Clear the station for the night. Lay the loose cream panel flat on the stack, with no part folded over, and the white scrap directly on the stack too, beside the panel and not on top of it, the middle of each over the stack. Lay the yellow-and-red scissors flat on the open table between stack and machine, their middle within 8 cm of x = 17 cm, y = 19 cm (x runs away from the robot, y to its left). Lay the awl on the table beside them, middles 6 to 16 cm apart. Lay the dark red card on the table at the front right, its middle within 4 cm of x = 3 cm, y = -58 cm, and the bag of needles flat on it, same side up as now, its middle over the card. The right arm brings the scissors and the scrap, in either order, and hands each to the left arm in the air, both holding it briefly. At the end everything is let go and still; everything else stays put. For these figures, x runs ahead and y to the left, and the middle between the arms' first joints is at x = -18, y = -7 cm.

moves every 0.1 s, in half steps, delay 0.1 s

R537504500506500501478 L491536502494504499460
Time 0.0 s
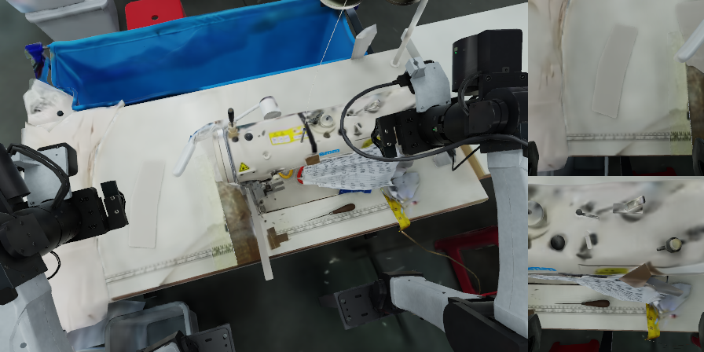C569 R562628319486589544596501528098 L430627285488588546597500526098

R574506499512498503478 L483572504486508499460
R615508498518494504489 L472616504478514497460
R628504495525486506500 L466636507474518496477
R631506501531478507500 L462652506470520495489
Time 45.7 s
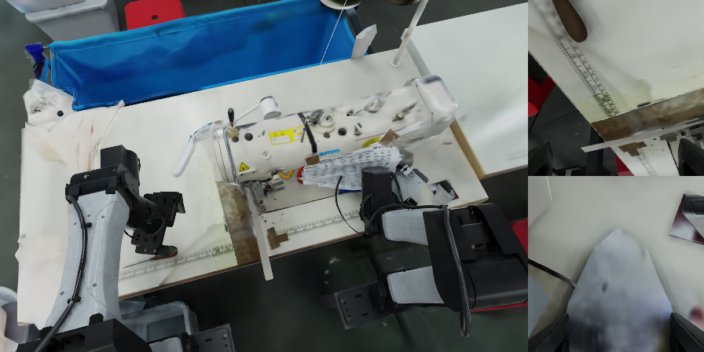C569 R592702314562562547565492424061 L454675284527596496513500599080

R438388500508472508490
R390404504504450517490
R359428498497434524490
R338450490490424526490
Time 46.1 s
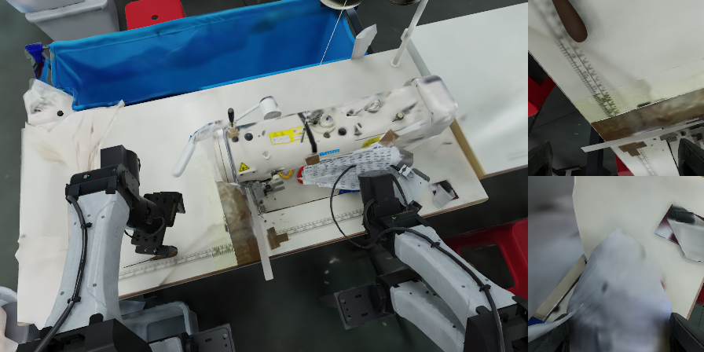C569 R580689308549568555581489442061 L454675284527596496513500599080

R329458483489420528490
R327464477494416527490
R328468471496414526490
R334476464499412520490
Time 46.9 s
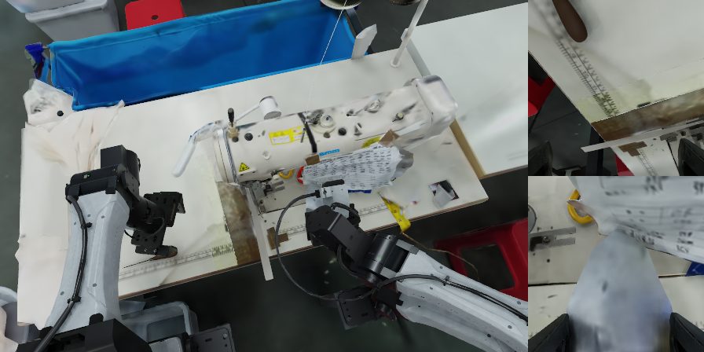C569 R528682298475571565595505531061 L454675284527596496513500599080

R360512439513406499490
R356516438513404499490
R350516437515400499490
R344514440512400501490
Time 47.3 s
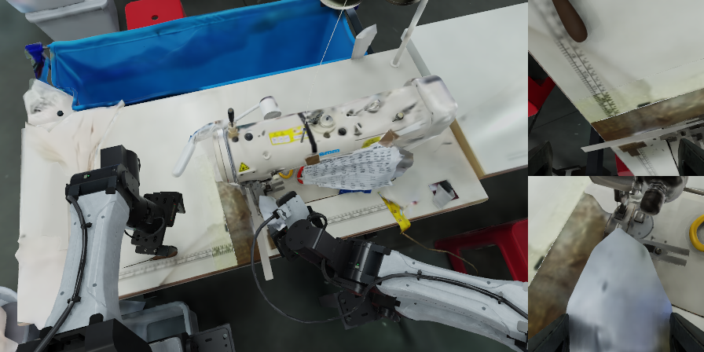C569 R504684291445565553572504570061 L454675284527596496513500599080

R337510442512402503490
R333492449510408510490
R336480454509412516490
R370476458507428516490
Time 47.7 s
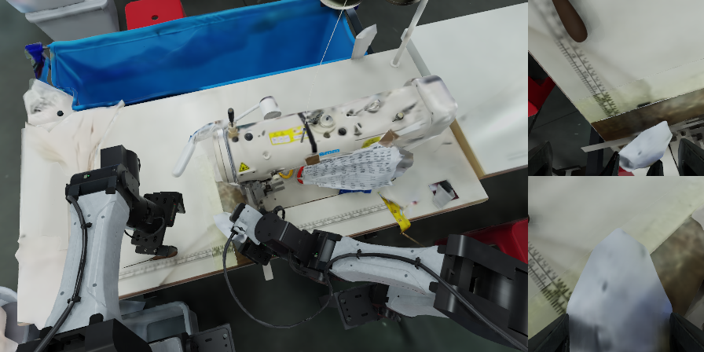C569 R481689287429564528537501593061 L454675284527596496513500599080

R399476465505442515490
R436472473503462513490
R457470480503474513490
R472470487504484511490
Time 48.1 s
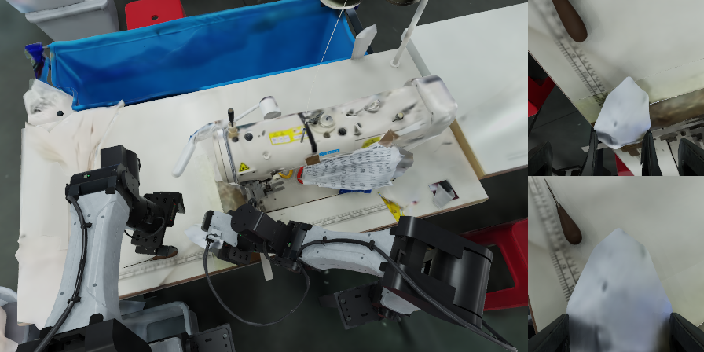C569 R471690283423563513518502598061 L454675284527596496513500599080

R476474490504488511490
R477474495504490511490
R479474495502492511490
R482480496501494506490
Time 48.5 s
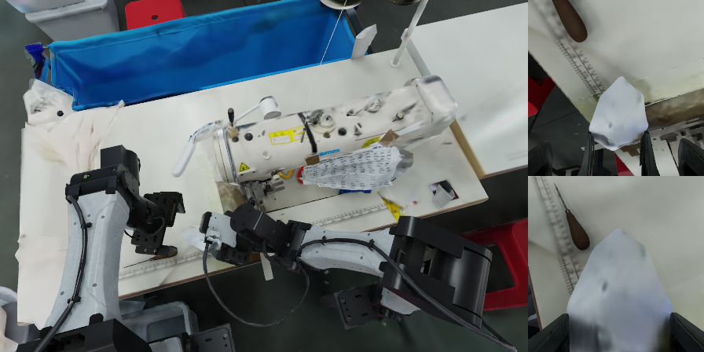C569 R469688283421561511515501599061 L454675284527596496513500599080

R488486497501496504490
R495492497
hold
hold
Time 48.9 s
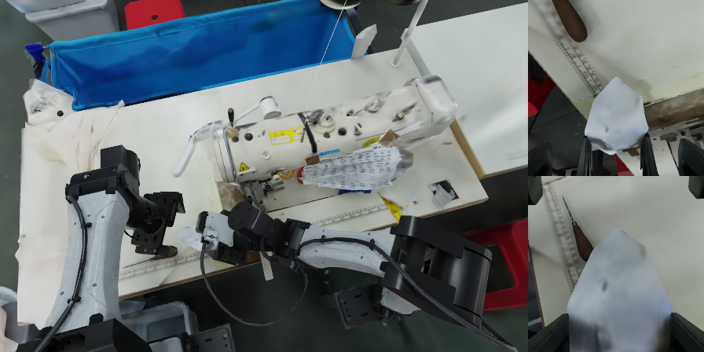C569 R468686283420559510513501599061 L454675284527596496513500599080

hold
L506522501
L512544501
L519562496
L522568493
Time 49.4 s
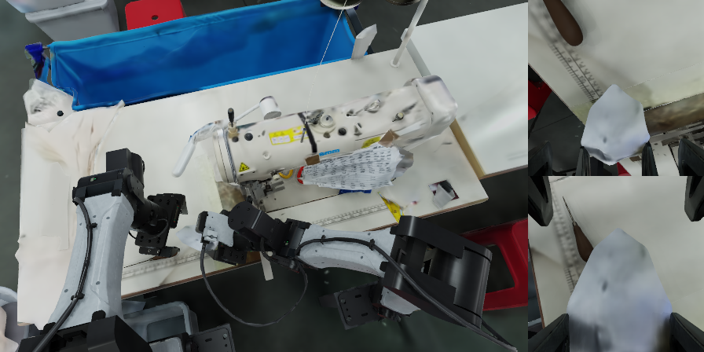C569 R468686283420559510513501599061 L455681284526596497515499599080

L518558492494496499500
L514546493494494499500
L507530495494494501500
L505520495492496500500
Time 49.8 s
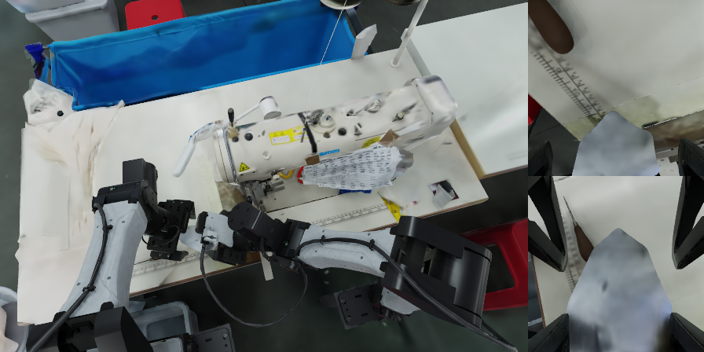C569 R468686282420559510513501599061 L458688283526597498515498599080

L502514498494496499500
L500512498494496499500
L500512498494496499500
L500512498494496499500
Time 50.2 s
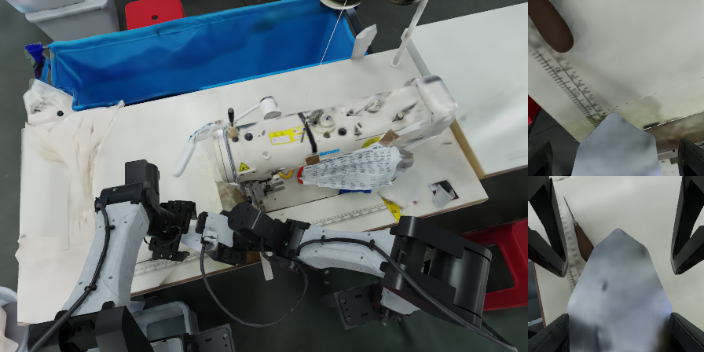C569 R468686282420559510513501599061 L458688283526596497514499599080

L500510498494496499500
L500506500
hold
hold
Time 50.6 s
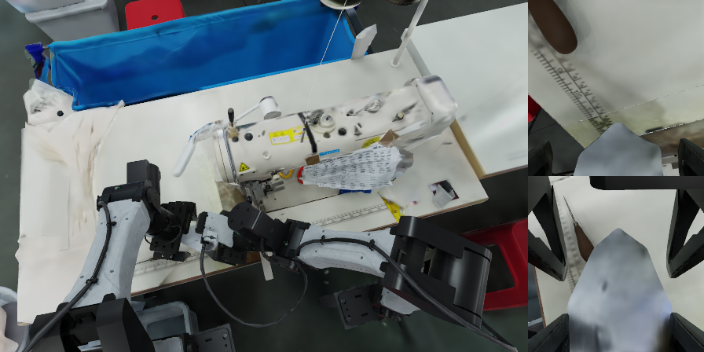C569 R468686282420559510513501599061 L458690283527596495513502599080

hold
hold
L500500502502500500460
L500500502502500500460
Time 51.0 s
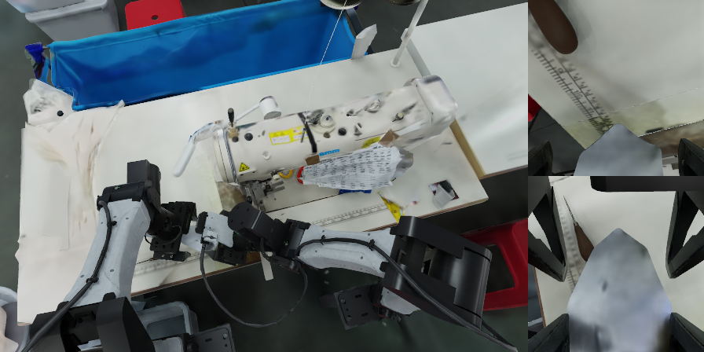C569 R468686282420559510513501599061 L458690283527596495513501599059

L500500500500500500460
L498500498500500500460
L500500498500502500460
L500500498500502500460
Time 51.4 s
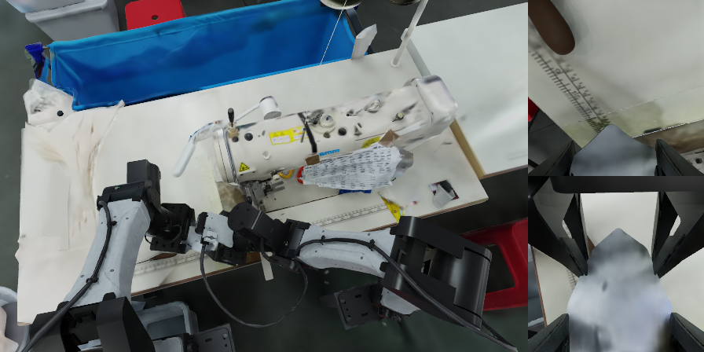C569 R468686282420559509513501599061 L458690283527596496513501599051

hold
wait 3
R502502502500500500514 L500500498
R502500502 L498498498
R500500502500500500496
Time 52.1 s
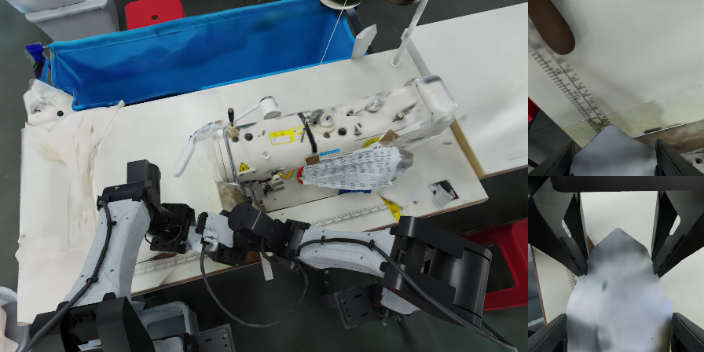C569 R468687282420559509513501599074 L458690283527596495513501599051

R498496502500500500489 L500496502
R533490497500500500495 L464488506502496500490
R569484493 L426480512504492501490
R607494500500524500500 L376478502506486501490
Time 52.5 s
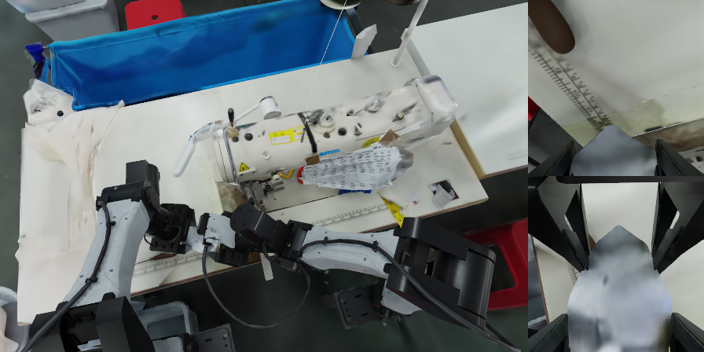C569 R473685281420559510513501599062 L455689283528596496511501599051

R619508517500548500500 L349482494509486504490
R610526531498572500500 L341490476509488504490
R598530547498588500500 L341494468509492504490
R591532552498598502500 L343498462509494504490
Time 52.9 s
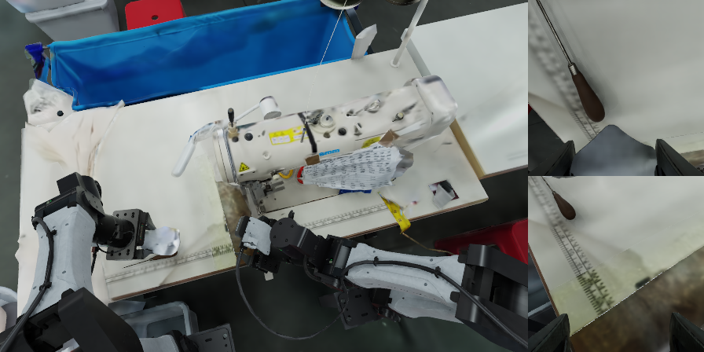C569 R491688282426559531538499592062 L429688279528596503496498600051

R596532557498604502500 L343498460509494504490
R599530560499608504500 L341498458509494504490
R605528561501610504500 L341498458509494504490
R608528558503610505500 L340500455509494504490
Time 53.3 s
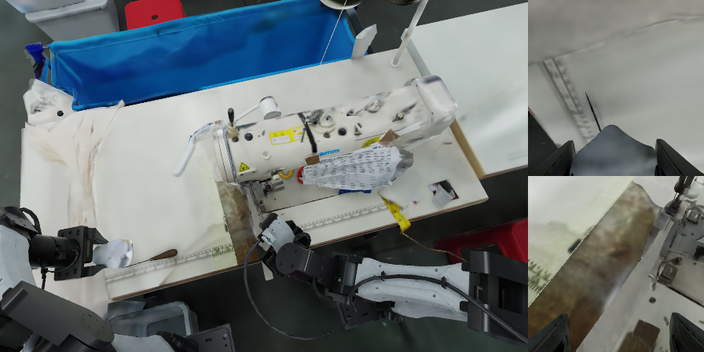C569 R505693288450561561576498565062 L404688271527596509487494599051

R608528556505610507500 L340500455509492504490
R591514550509602512500 L346504456507492504490
R569500547514594520500 L354508458507492504490
R545492537515576522500 L398528470505496503490
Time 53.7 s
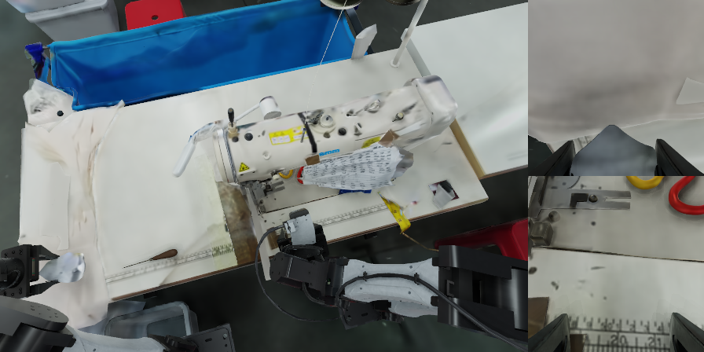C569 R523701293490563577597491520062 L378690264526595515479491597051

R532492532514560520500 L437548481
R515490524512538517500 L471554493
R506490520509524512500 L482550500
R501490515508514508500 L493532496
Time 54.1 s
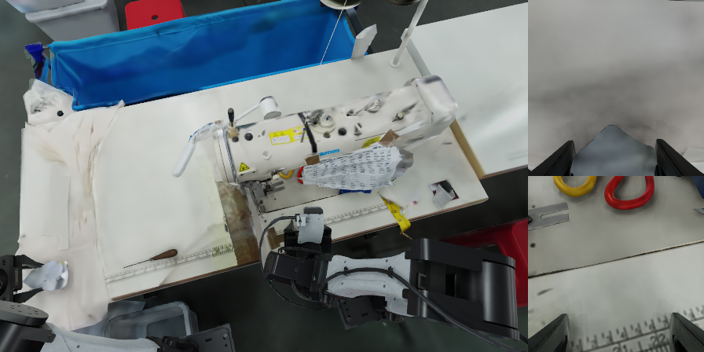C569 R527701296502560580600497499062 L371697262524596516480489597051

R499492512505510503500 L499522494
R500494510506508501500 L497514493
R498494510504508499500 L497512493
R498494508504506499500 L497512493
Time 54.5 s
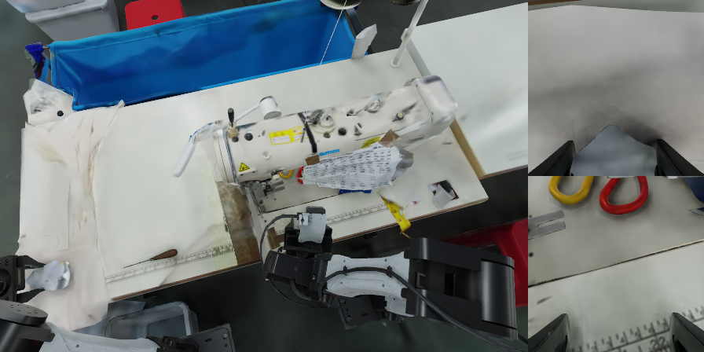C569 R527700296504559581600499496062 L371698262525596516480489597051

R499496506 L497512493
R501498504 L497510493
L499506496
L498506498
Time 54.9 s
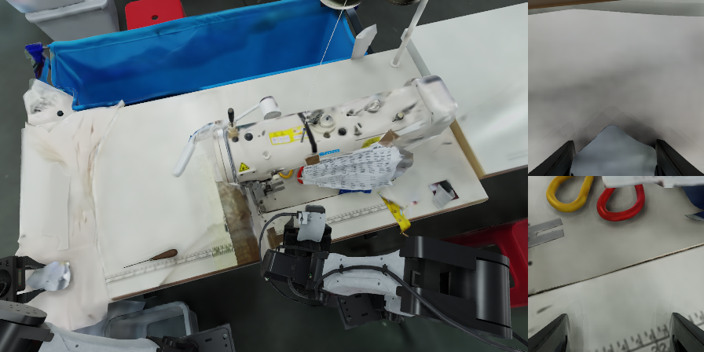C569 R527700297505558581600499494062 L371699261525596516480489597051

L498504498
hold
hold
hold
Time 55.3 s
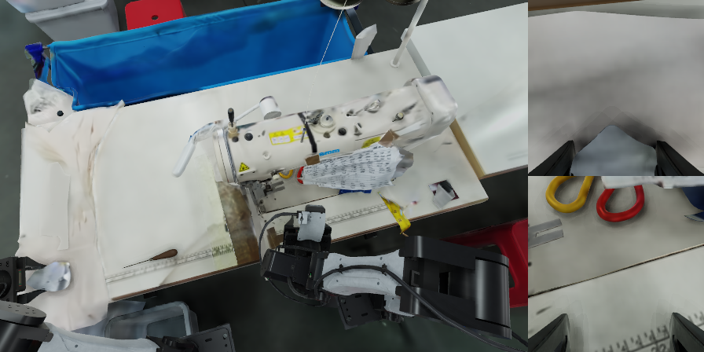C569 R527700297505558581600499494062 L371700261526595516479489597051

hold
hold
R503504523504500499500 L500500500500498500520
R505506548508500500500 L500500500500498500520
R517514568510500490500 L500498502500498500517
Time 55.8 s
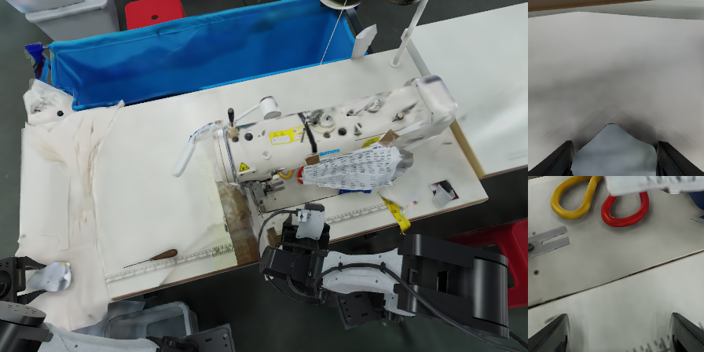C569 R524699302503555584599508491062 L371700260525595516479489597069

R533524569509496477500 L501498506
R538530568509494471500 L501470506
R536532566507492471500 L501442506
R531532554505490470500 L496428507
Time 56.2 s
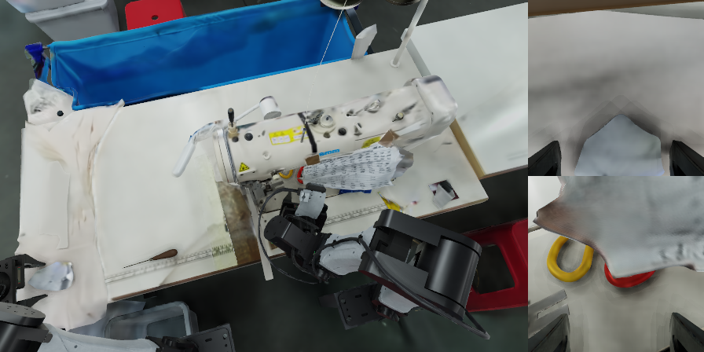C569 R527699317507544589599511487062 L372698260528595515479491597069

R525532545502490472500 L490424510503500507500
R517528533500488475500 L490440510504500509500
R510524527499488479500 L490454510504500509500
R502518525501488486500 L492460508504500509500
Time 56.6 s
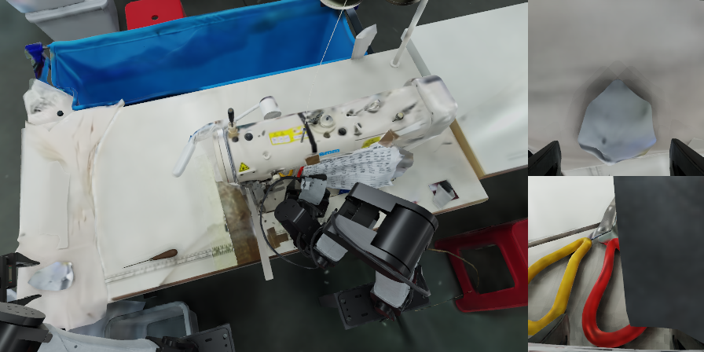C569 R530702326510539592599504487062 L371694260528595515478491597069

R498514526503490488500 L492460508504500509500
R494514515500490490500 L492462508504500509500
R493510505496490491500 L492462508504500509500
R493510496495490495500 L494464509504500509500
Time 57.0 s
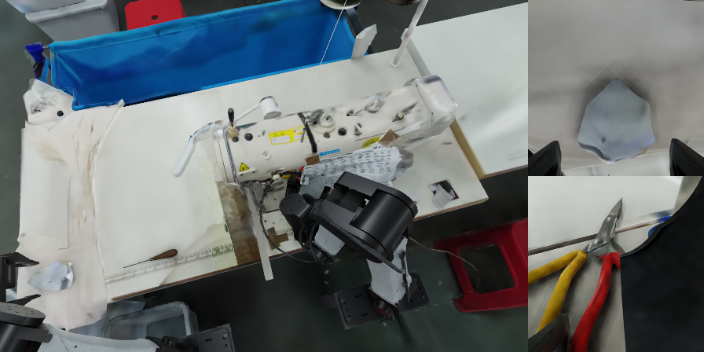C569 R531703330511535593599500489062 L371693260528595515479491597069

R493508496494492499500 L495470505503500507500
R493508496496492499500 L497480503
R493508496496494499500 L500492502
R495508497496494499500
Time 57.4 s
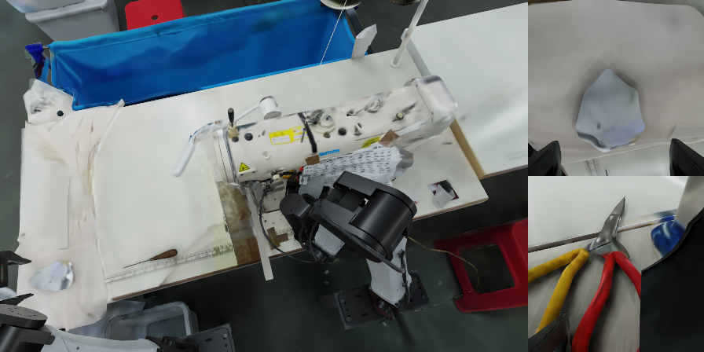C569 R530703330510536593599499490062 L370689260524596516479489597069

R497508495496496501500
R497506495
R499506496
R499506496
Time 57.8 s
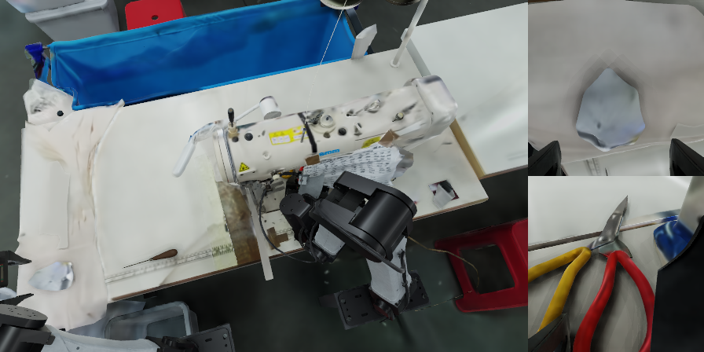C569 R530703330509536593600498491062 L370689260524596516478489597069

R499506496
R499506496498498502468
R498504498498498502468
R499506496498498502480
R499506496498498502480
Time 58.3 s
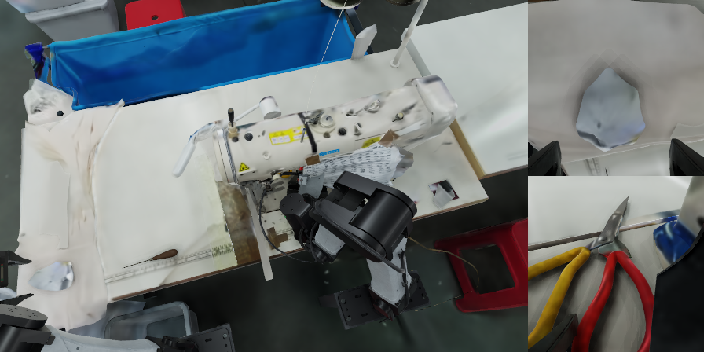C569 R530703330509536593600498491051 L370689260524596516478489597069

R499506496498498502480
R499506496
R499506496
R499506496
R499506496
R499506496
R499506496
R499506496
R499506496
R503492486505498507490 L532496511499506504485
R507480477509498512490 L563492523498514508485
R512468456507500514490 L601482535495524513492
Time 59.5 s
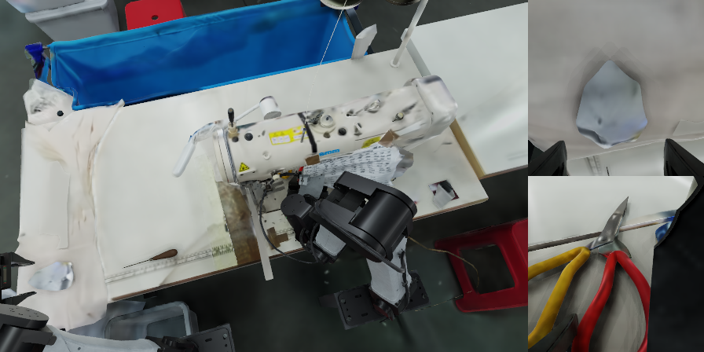C569 R531703328506535593600501493051 L376688262525596515481489598055

R514456440505504513490 L616476541494528517500
R497446413503502513490 L627478537490530518500
R484438398505502513490 L628484533489528520500
R467438386511500513490 L626488531487526520500
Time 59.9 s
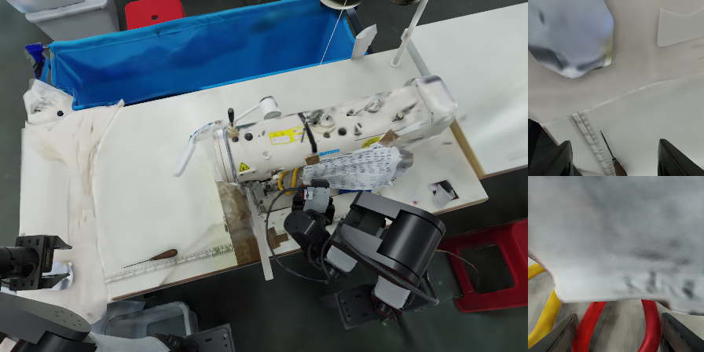C569 R530701313502544590600495500051 L398683271519598511502489599055

R455440381517498516490 L624490531487526522500
R443438382523498524490 L620490532487524522500
R426438383523494534490 L618490533487522522500
R413448394520474546490 L604492530489518522500
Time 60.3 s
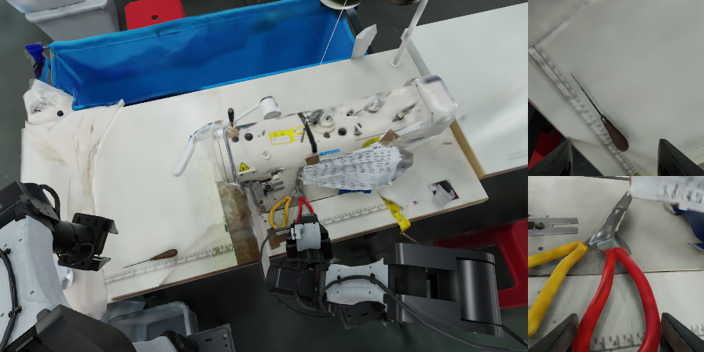C569 R525698290498546589597478513051 L422679279511599505523493597055

R402460408514454556490 L595494524489514522500
R413462433511436540490 L565500513490508518500
R435462454516426512490 L541502507490502516500
R446464477525418487490 L513506499491496512500
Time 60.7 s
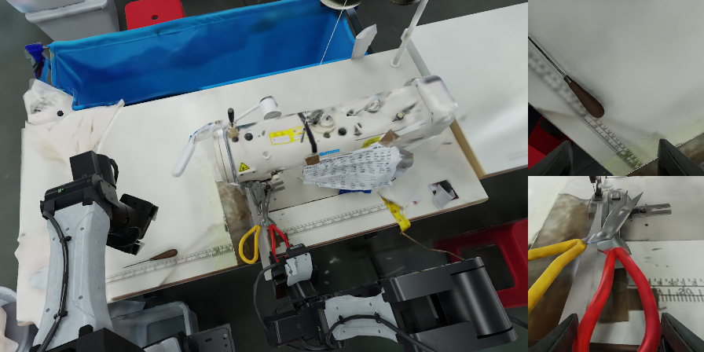C569 R508695276456540580590517541051 L438677285504600502535496594055

R445476487533412471490 L497508495491496510500
R437488498535408465490 L487508493494496509500
R422498499533402464490 L487506495494496507500
R398496499527394473490 L489506495494498507500
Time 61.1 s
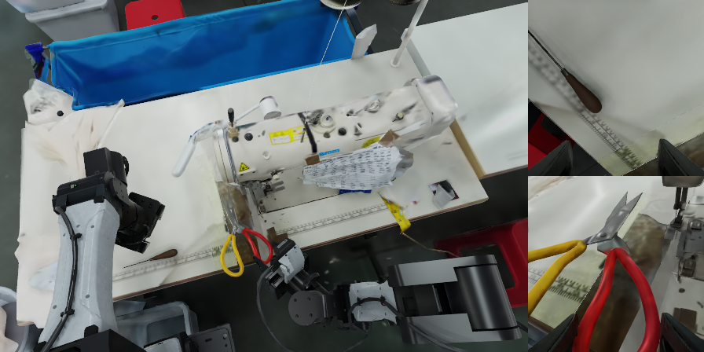C569 R498691278429536561568509573051 L439677285503600501533498594055

R373484498520388486490 L489506495494498507500
R355464496514388501490 L490506498497500505500
R356452492510392509490 L494506499
R389456483508410510490 L498506500
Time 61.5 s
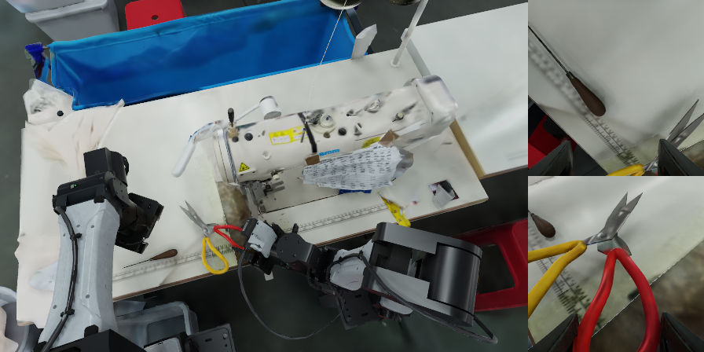C569 R480693285413544525529504596051 L438677284500600500533500595055

R416456481509428514490 L498506500
R450460478509454514490 L500506500
R471468485508472512490 L500506498
R484474490506486508490 L502506498
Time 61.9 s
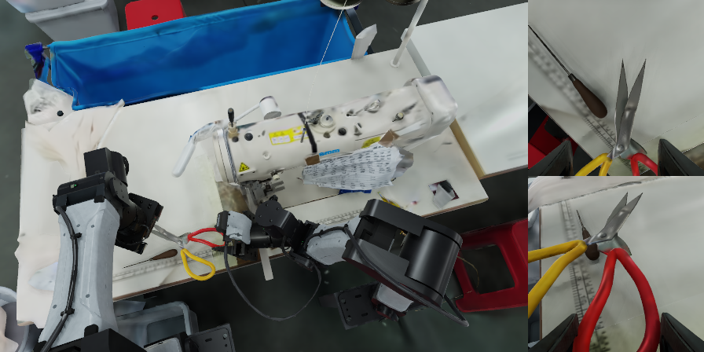C569 R472690282409541500502505600051 L437677284499600499533501595055

R485476501506492508490 L502504498
R484476507508496508490 L500504498
R484474509508498508490 L502504498
R488478508506500508490
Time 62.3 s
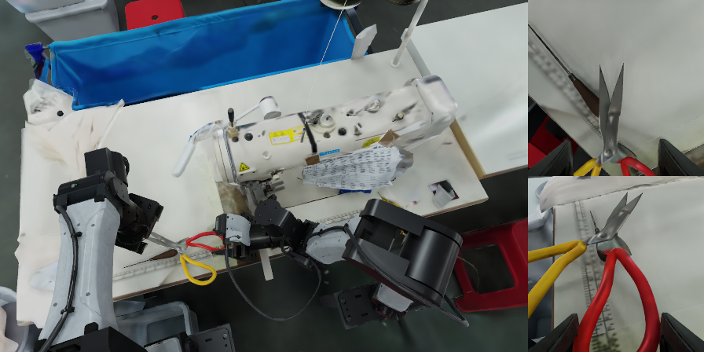C569 R471689282408540497498504600051 L437677284500600499533501595055

R492486506505500505490
R495490503
R497492503
R500494502
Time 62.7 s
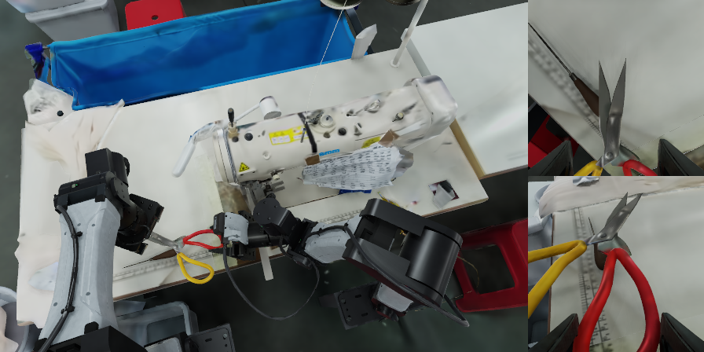C569 R470688282408538497498502600051 L438677284500600499533501595055

R500496502
R500496502
hold
hold
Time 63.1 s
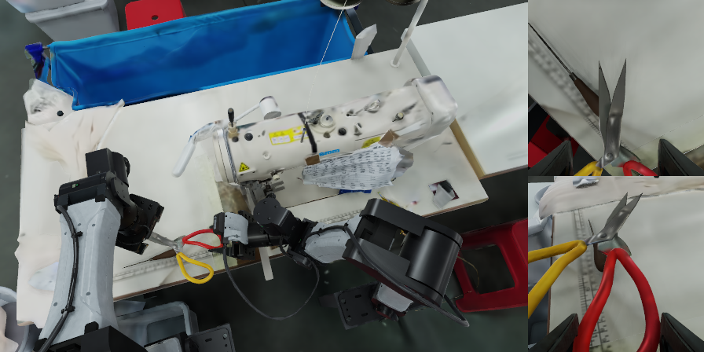C569 R470688282407538498498502600051 L438677284500600498533502594055

hold
L503520497500494500513
L506542493500490500513
L506558493500490500507
L505562495500488500500
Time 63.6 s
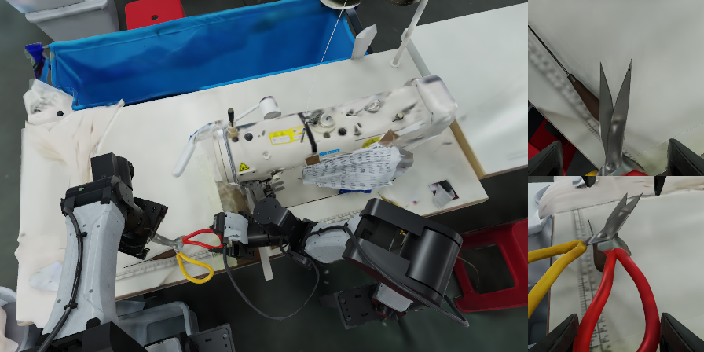C569 R470688282407538498498502600051 L438684283500600498531502595067

L502550498500492500500
L500540498500494500500
L500520502
L500506502
